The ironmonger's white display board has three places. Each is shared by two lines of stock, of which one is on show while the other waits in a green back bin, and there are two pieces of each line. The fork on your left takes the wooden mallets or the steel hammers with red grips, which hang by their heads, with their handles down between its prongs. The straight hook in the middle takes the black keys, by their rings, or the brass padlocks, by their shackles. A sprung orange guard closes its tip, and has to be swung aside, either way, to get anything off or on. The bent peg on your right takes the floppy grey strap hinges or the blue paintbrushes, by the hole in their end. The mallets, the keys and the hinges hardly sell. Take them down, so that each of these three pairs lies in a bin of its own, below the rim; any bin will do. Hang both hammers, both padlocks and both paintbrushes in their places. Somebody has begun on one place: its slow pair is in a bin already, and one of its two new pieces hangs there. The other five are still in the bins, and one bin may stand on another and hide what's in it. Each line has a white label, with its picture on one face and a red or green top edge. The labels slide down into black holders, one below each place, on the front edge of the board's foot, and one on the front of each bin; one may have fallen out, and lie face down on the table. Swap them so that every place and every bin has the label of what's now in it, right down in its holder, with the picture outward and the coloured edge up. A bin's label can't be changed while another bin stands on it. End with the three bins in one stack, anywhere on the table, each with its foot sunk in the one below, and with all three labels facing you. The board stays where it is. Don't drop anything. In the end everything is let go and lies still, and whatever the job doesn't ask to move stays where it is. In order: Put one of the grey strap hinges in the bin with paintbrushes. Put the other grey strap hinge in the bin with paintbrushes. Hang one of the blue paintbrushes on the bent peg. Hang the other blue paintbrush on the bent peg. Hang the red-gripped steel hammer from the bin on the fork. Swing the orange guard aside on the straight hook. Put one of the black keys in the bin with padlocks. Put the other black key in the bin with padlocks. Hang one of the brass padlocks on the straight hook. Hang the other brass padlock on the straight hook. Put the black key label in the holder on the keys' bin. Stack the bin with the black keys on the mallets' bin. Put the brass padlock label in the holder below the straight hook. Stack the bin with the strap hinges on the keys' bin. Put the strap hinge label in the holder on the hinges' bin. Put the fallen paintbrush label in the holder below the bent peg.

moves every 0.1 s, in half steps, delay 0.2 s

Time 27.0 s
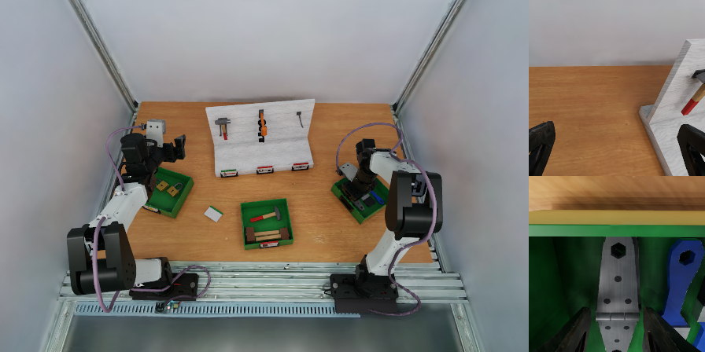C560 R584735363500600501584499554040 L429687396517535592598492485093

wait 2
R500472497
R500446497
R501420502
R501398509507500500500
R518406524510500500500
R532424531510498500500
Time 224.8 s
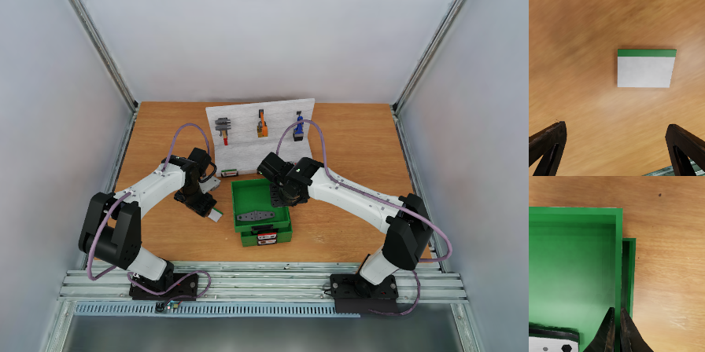C560 R519704347494596528599502512003 L450724347499600499584500445075

hold
R507502500
R513508501
R512508499
R516510495
R517510493500502500497
R515510494
R516510491
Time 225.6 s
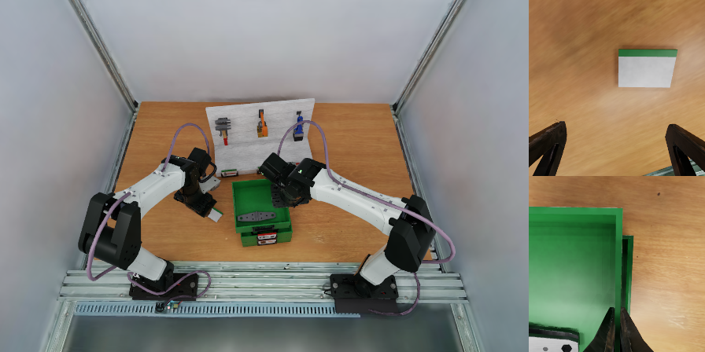C560 R520704346494596529599503513003 L449724347499600499584501445075

R513508491
R513510491
R511510495
R506508498
R504510499
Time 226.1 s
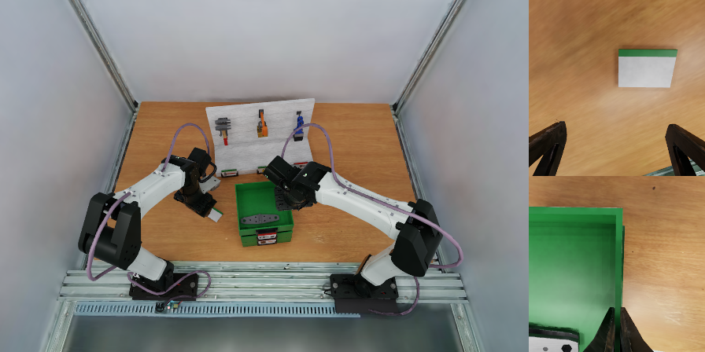C560 R523704344493596529599503513003 L449724347499600499584501445075

R504510499
R504510499
R503506500
R501504502
hold
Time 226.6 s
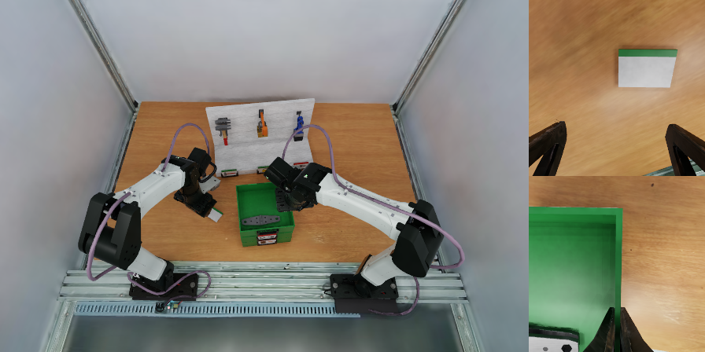C560 R523705344494596528599503513003 L449724347499600499584501445075

hold
hold
R502506499498500497497
R500512497496498495497
R500512497496498495497
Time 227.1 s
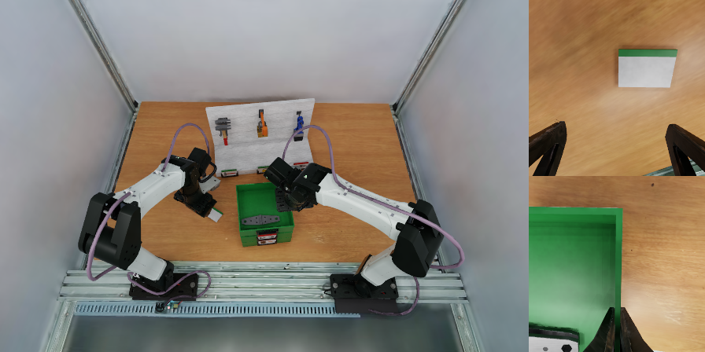C560 R523705344494596529599503512003 L449724347499600499584501445075

R502518499494498492497
R502524499493498490497
R502524499493498490497
R500522497494498492497
R502516499495498494497
R503514498495498494497
R503514498495498494497
R503514498495498494497
